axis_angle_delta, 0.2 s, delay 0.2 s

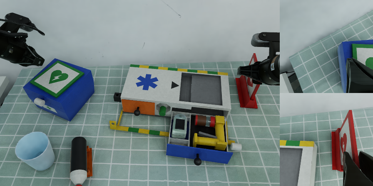R 461 -275 107, 63 -9 -77, -14 -99 0, 17. L 526 331 128, 48 -31 -82, -54 -84 1, 0. Camera 10 22 557, 66 3 -75, 0 -100 -4

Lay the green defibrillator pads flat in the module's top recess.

right position: -2.5 0.2 3.0; rotation: 0.50 -0.55 0.67 0.1; gripper: 1.8
left position: 0.1 0.0 -0.9; rotation: -0.14 -0.50 -0.85 0.1
